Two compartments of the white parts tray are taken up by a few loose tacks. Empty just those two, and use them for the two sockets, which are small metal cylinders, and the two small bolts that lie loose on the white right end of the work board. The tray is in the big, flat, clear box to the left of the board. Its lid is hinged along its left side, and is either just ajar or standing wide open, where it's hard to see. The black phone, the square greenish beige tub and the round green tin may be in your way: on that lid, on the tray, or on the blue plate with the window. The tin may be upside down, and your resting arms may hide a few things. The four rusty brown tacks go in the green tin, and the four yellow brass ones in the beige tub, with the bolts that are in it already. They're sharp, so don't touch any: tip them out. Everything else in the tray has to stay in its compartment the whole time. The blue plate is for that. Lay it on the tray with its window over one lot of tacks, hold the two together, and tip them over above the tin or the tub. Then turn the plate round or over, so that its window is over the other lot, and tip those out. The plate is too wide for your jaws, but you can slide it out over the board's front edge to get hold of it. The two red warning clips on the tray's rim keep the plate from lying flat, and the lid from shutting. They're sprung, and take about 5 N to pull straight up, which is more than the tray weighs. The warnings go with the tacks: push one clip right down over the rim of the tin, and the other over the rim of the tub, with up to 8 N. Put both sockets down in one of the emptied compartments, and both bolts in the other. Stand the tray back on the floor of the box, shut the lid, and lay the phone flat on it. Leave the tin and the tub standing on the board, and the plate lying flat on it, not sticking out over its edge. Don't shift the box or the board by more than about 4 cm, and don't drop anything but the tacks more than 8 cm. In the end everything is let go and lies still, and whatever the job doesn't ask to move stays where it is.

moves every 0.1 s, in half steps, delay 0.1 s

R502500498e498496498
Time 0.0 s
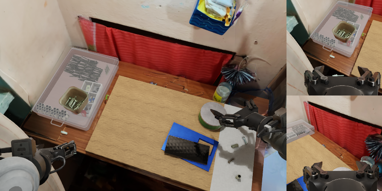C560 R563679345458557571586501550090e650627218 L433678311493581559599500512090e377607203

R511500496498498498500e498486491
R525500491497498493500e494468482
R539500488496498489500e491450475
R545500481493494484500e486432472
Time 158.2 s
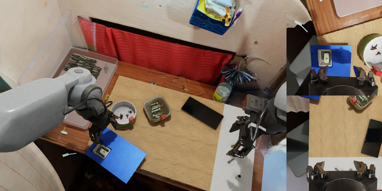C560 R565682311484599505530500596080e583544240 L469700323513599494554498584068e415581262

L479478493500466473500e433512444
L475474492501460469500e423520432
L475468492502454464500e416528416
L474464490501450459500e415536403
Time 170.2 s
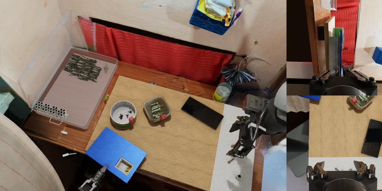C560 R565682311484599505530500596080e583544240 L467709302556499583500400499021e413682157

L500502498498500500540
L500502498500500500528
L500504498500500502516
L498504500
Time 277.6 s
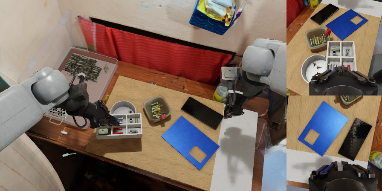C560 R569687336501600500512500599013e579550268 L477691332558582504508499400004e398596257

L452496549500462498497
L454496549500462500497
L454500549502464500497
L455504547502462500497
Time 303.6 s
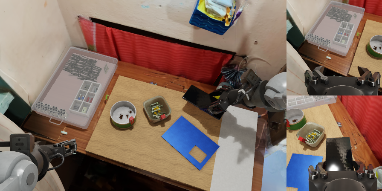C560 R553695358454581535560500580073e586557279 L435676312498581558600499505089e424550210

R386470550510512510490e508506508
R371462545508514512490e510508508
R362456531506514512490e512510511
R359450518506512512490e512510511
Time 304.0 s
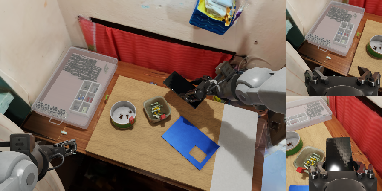C560 R533690368454576545569499572073e588559281 L435676312498581558600499505089e424550210

R361448500502510511490e512512511
R372446484500508510490e512512511
R385446474498506510490e510510508
R401452466497504505490e508510508
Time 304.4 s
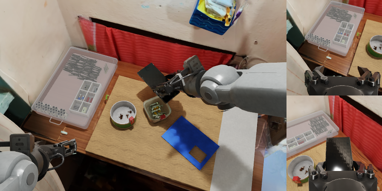C560 R508680367455574550576502565073e590561282 L435676312498581558600499505089e424550210

R420456466497502503490e508508508
R440464468e507506506
R463478482e505504503
R481490492e502502502
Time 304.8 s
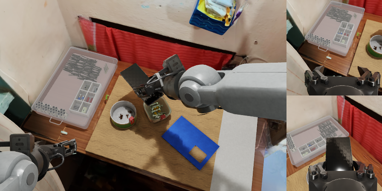C560 R495673361455574550577504564073e592562284 L435676312498581558600499505089e424550210

R494496499
R496496501
R496496501
R496496501
R496498501
R496498501
hold
R498496502
R498496502
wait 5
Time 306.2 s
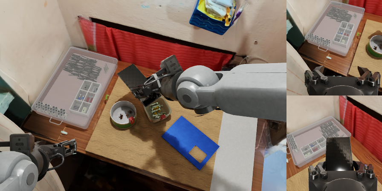C560 R494673360454574549577505564073e591562284 L435676312498581558600499505089e424550210

R491500502e497504505
R466506505500490498490e487512524
R429518505503478497490e473528549
R397528504505468495490e460544571
R370540494505462497490e450562585
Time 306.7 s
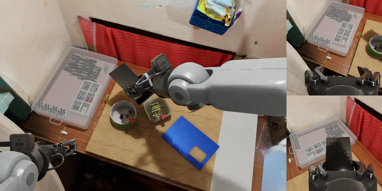C560 R484674362450573546570502572073e588567291 L435676312498581558600499505089e424550210

R353546490504462499490e442582594
R346554484504462501490e440600595
R342556481503464505490e439618591
R354560484500470508490e441630581
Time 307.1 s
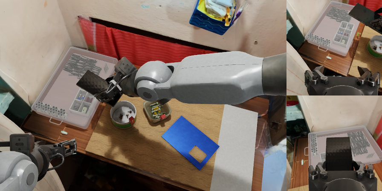C560 R455681361440571536547496588073e578583307 L435676312498581558600499505089e424550210

R370560487498476510490e446636568
R391560494496484507490e451634553
R412558499496490507490e459626538
R434552502496494507490e468608524
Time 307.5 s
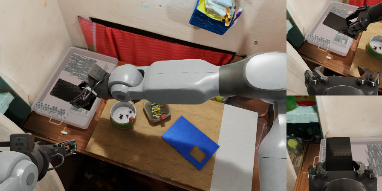C560 R431691361431568527533497594073e568607320 L435676312498581558600499505089e424550210

R458546503495498505490e479584514
R475532501495500503490e486552507
R488514497e493524503
R495504495
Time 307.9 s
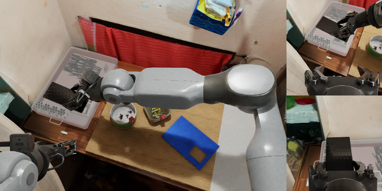C560 R424698362429566525533500595073e564622323 L435676312498581558600499505089e424550210

R497500497
hold
R499502496
R499502496
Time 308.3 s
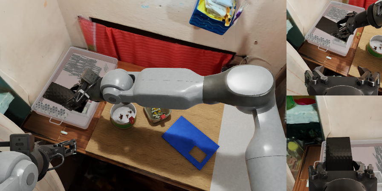C560 R424698362429566524532500595073e563623323 L435676312498581558600499505089e424550210

R499502496
R499502496
R499502496
R499502496
R499502496
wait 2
R494526501e492514500
R485576503e475540501
R487594503e471548502
R497566497e484530500
R500520498
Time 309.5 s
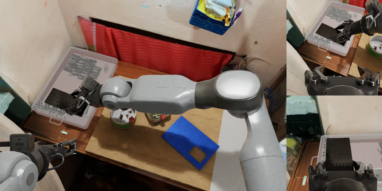C560 R421709362429566524532500595073e560629323 L435676312498581558600499505089e424550210

R502506498
R502506498
R502506498
R502506498
R502506498
R502506498
R502506498
R502504498
R502504498
hold
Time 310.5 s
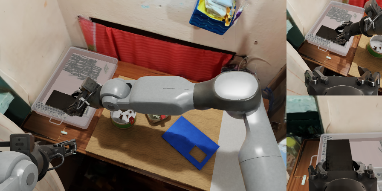C560 R421711362429566524532500595073e559630323 L435676312498581558600499505089e424550210

R500500500500500500517
R500498500500500500517
R500496502500500500515
R500492502500500500506
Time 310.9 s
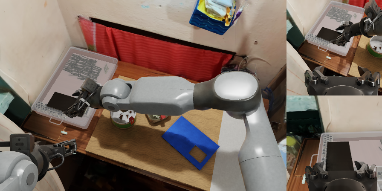C560 R421711362429566524532500595086e559629323 L435676312498581558600499505089e424550210

R497464503
R497436503
R494442507
R496470507
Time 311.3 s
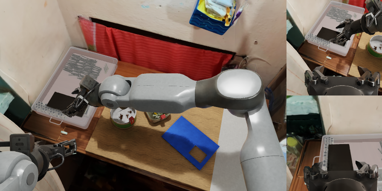C560 R421706361429567523532500595089e560627323 L435676312498581558600499505089e424550210

R499492504
R499492504
R499492504
R499492504
R499492504
R499492504
R498494502
hold
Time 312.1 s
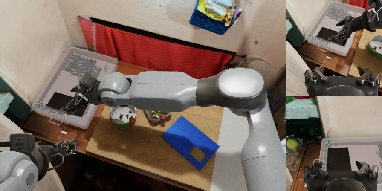C560 R421704362429566524532500595089e561626323 L435676312498581558600499505089e424550210

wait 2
R513490499e514494501
R544466496e549478499
R582436490e590458493
R607412481e618446485
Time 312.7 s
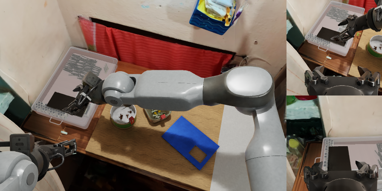C560 R427700360429567523531500595089e567623323 L435676312498581558600499505089e424550210

R611408470e625448475
R596420466e609460471
R563446475e573476477
R527474490e533490489
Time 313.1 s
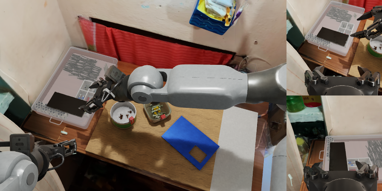C560 R446684354429567524532500595089e587614319 L435676312498581558600499505089e424550210

R509494498
hold
hold
hold
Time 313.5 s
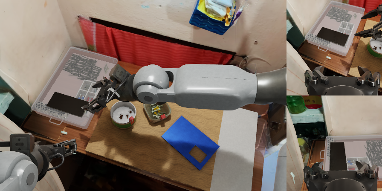C560 R448682353429566524532500595089e590613318 L435676312498581558600499505089e424550210

hold
hold
hold
hold
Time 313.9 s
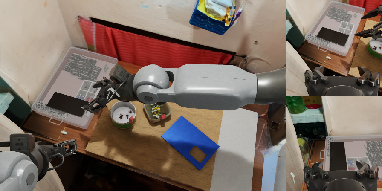C560 R448682353429566524532500595089e590613318 L435676312498581558600499505089e424550210

hold
hold
hold
hold
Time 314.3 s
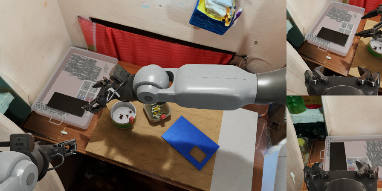C560 R448682353429566524532500595089e590613318 L435676312498581558600499505089e424550210

hold
hold
hold
hold
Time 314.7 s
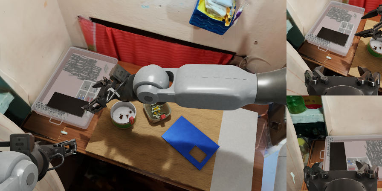C560 R448682353429566524532500595089e590613318 L435676312498581558600499505089e424550210

done
